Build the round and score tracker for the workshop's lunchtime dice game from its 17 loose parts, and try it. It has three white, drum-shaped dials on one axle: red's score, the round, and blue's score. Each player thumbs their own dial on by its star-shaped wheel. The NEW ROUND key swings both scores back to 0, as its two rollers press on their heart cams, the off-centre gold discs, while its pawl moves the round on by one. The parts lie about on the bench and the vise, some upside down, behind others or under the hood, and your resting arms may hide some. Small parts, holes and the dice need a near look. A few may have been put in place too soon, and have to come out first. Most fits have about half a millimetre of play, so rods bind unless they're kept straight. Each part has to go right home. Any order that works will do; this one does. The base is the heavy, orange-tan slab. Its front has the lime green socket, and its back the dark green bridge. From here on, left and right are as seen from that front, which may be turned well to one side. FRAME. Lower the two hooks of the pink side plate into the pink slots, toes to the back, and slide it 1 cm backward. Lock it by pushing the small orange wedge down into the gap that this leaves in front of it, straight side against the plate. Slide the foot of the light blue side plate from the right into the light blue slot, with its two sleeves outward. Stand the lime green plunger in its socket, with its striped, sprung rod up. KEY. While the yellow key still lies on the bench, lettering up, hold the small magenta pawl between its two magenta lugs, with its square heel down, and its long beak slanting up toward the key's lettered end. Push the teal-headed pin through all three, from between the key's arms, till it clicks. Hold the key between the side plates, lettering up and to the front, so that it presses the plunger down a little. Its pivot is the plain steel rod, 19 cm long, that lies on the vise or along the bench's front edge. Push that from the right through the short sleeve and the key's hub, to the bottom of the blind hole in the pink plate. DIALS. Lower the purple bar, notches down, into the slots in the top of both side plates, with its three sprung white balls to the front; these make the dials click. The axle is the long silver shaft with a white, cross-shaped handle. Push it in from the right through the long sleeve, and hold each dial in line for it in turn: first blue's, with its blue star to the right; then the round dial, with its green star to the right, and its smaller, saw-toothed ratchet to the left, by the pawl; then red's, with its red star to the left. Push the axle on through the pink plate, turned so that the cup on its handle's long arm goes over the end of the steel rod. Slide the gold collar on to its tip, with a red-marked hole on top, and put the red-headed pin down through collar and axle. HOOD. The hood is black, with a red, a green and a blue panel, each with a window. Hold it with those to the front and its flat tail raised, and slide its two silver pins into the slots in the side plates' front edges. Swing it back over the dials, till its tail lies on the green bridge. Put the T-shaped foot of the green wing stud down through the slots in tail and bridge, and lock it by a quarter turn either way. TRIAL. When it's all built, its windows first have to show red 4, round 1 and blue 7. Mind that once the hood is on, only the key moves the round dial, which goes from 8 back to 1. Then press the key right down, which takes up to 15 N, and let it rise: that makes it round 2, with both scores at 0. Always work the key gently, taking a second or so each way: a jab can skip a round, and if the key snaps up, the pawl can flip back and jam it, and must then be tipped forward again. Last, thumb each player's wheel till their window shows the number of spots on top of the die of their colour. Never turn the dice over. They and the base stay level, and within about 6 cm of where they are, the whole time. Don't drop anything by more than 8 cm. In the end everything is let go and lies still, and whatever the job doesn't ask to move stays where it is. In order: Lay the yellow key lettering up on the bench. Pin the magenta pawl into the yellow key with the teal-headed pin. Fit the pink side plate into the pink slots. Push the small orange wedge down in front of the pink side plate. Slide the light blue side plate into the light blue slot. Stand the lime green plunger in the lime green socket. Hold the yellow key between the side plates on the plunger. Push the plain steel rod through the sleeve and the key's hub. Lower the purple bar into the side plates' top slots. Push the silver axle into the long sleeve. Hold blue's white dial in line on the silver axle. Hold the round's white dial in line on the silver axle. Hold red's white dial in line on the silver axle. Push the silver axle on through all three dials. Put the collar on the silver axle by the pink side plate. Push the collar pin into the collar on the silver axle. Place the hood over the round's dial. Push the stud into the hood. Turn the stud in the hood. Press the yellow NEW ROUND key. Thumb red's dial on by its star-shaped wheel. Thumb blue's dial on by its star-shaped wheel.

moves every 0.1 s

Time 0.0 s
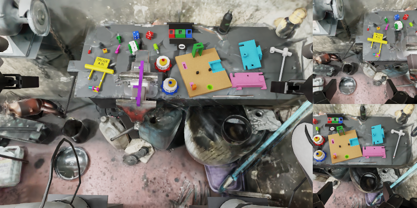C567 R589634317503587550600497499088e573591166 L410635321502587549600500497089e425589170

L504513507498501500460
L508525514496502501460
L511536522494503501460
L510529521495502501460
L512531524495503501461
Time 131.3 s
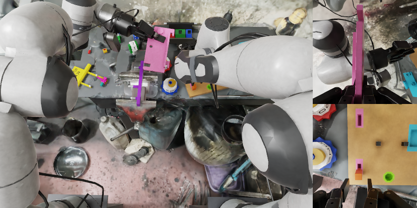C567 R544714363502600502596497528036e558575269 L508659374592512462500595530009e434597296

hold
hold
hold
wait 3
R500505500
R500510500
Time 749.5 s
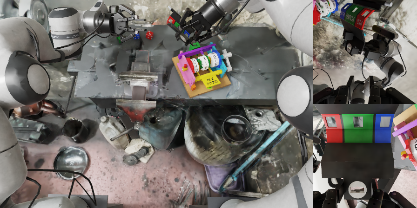C567 R523671385433571477574560470049e581587286 L491659393595480478500425566030e411615306

R490476469489505523490
R490476470489505523490
R490476472489505523490
R491476474489505523490
R491476476490506523490
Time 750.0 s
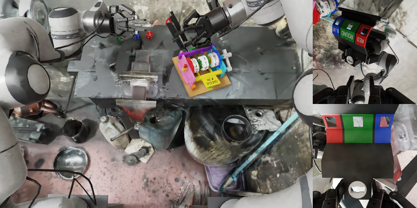C567 R520664378414545476550574455049e587586284 L491659393595480478500425566030e411615306

R491475478490506523490
R490474480490506523490
R490474481489506523490
R490474484489505523490
R491474487489505524490
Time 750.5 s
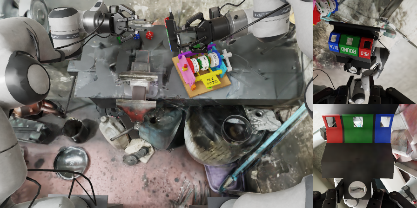C567 R517656373403515481523578442049e591586283 L491659393595480478500425566030e411615306

R491474491490505524490
R491474494490506525490
R494481496492504518490
R496488496495501512490
R498492496498499507490
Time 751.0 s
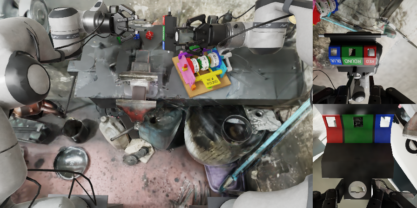C567 R515650373401492488502574433049e594587283 L491659393595480478500425566030e411615306

R498492497499499504490
R498492497500499503490
R498493497500498503490
R499495497500498503490
R500497498
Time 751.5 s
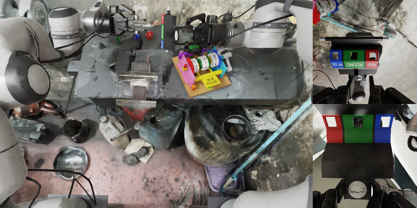C567 R514648372401489487501575433049e595587283 L491659393595480478500425566030e411615306

hold
hold
hold
hold
hold
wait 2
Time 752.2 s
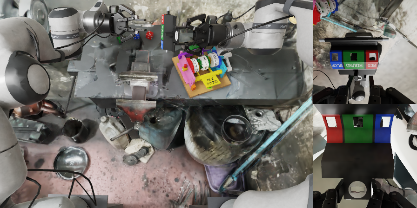C567 R514648372402488487500574433049e595588284 L491659393595480478500425566030e411615306

hold
hold
hold
R499502499
R499502499
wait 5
L507497488
L515495475500499501500
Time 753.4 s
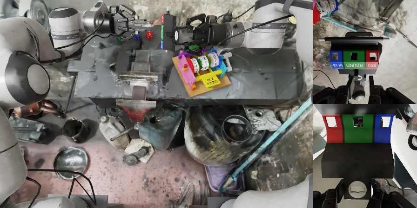C567 R514648372402488486500574433049e595588284 L492659392595480477500425567030e411615305

L514495477
L518492474
L518490476
L519491478
L514493484
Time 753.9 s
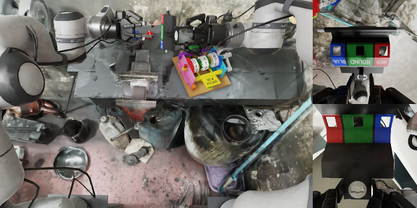C567 R514648372402488486500574433049e595588284 L499658384595480477501426567030e412607302

L513494488500498502500
L512495492
L513495494
L513495495
L513495496
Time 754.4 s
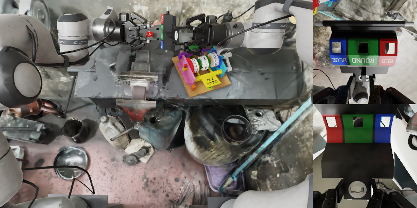C567 R514648372402488486500574433049e595588284 L503657380596481478501426567030e413603300

L512495497
L511495498
L511495498
L508496499
L506496500
